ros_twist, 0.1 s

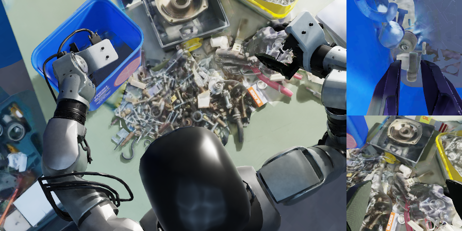R 241 -274 203, 74 33 -59, 37 -93 -5, 82. L 408 103 59, 32 -9 -94, -95 -8 -31, 20. Camera 38 43 1016, 18 -9 -98, -42 -91 0

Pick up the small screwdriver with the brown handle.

right_twist: {linear: {x: 0.000, y: 0.000, z: 0.000}, angular: {x: 0.00, y: 0.00, z: 0.00}}
right_gripper: {position: 0.082}
left_twist: {linear: {x: 0.002, y: -0.001, z: 0.003}, angular: {x: 0.00, y: 0.00, z: 0.00}}
left_gripper: {position: 0.021}
